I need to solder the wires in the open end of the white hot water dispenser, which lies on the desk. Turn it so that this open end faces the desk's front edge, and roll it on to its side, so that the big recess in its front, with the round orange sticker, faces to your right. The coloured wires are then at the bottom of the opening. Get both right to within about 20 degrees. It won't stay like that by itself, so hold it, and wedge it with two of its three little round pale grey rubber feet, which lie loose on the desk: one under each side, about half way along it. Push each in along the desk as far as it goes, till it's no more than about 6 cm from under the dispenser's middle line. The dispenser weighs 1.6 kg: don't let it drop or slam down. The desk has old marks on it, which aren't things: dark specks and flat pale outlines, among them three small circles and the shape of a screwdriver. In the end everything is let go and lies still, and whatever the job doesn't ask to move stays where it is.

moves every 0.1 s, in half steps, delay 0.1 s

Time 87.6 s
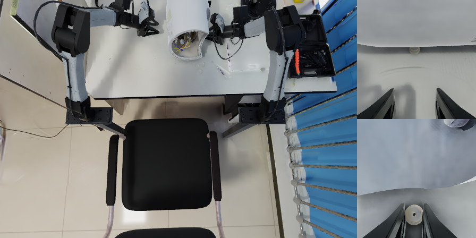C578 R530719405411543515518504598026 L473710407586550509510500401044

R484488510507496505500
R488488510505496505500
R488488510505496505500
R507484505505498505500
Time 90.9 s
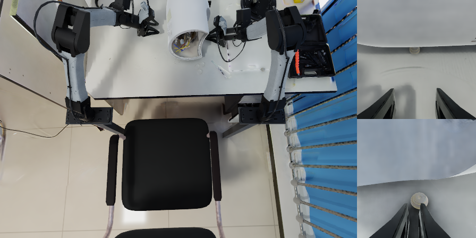C578 R532720403409539514516502599015 L473710407586550509510500401044

R468500526
R471502522
R471502520500504500491
R473502518500504500491
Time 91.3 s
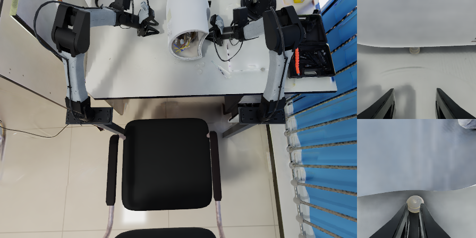C578 R529720404409540515517502599012 L473710407586550509510500401044

R471502520
R473502520
R477502519
R481500517
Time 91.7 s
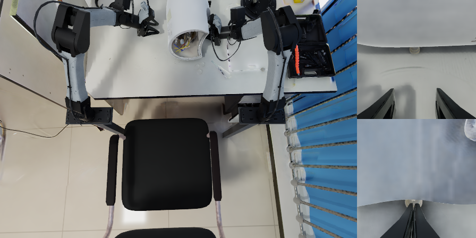C578 R527720404409540514517503599003 L473710407586550509510500401044

R484500516
R484500516
R486502516
R486500516
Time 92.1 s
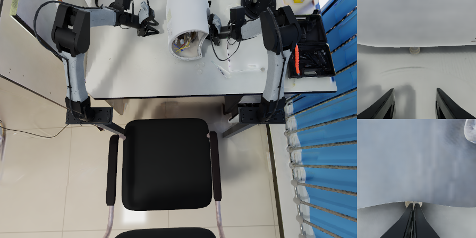C578 R526720405409540515517503598003 L473710407586550509510500401044

R488502514
R495502507
R497502506
hold
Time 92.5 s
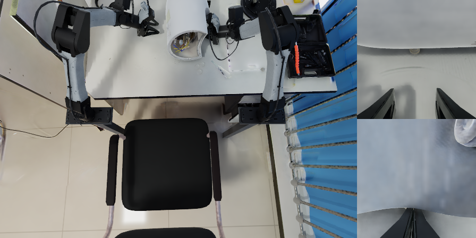C578 R525720406409539515517502598003 L473710407586550509510500401044

hold
R523500497
R548498491
R575488485501502494522
R599478476499500492522
R603464475496500485527
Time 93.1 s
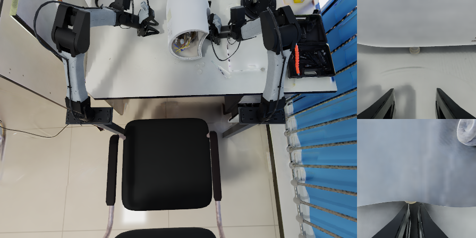C578 R529720406410540516518500598018 L473710407586550509510500401044

R591448473496498483516
R563442473498494486513
R546436478501494490505
R526438490507494497500
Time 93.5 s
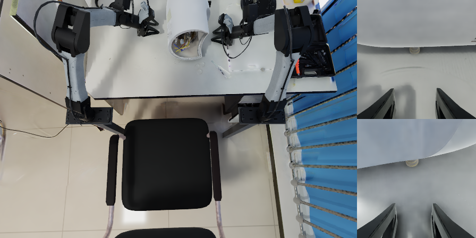C578 R542718402415551515520505598042 L473710407586550509510500401044

R516442500510494501500
R509444507513496506500
R506444513515496506500
R506442515517498509500
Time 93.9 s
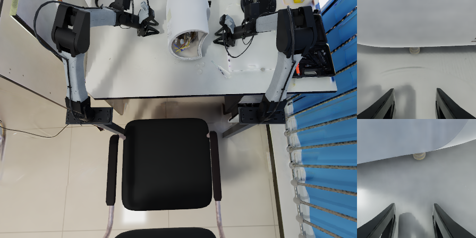C578 R544718400417554512519508598043 L473710407586550509510500401044

R506442517517498509500
R504446515515498508500
R501460510511498508500
R496478501505496507500
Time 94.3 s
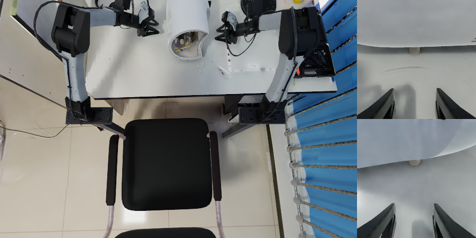C578 R545713402416553515519502598043 L473710407586550509510500401044

R495494495499498506500
R496500497
hold
hold
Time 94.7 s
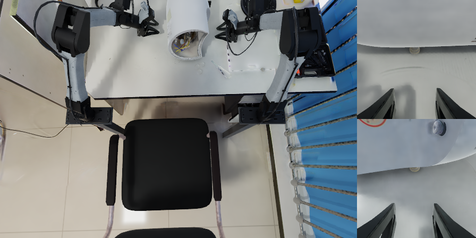C578 R545711402415550515518501598043 L473710407586550509510500401044

R500504500
R500504500
R500506500
R500506498
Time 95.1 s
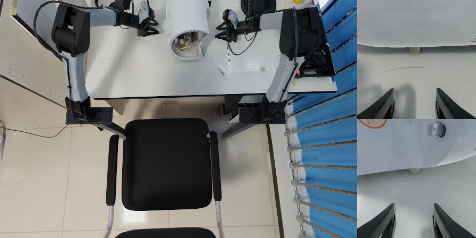C578 R544710402415550515518501598043 L473710407586550509510500401044

R500506498
R501506496
R501506496
R501506496
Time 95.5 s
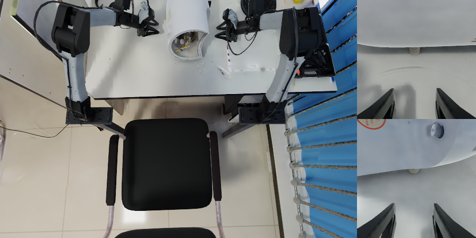C578 R544710402414550515518501598043 L473710407586550509510500401044

R501506496
R501506496
R500504498
hold
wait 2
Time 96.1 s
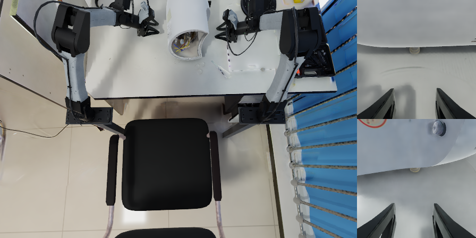C578 R544711402415550515518502598043 L473710407586550509510500401044

hold
hold
hold
hold
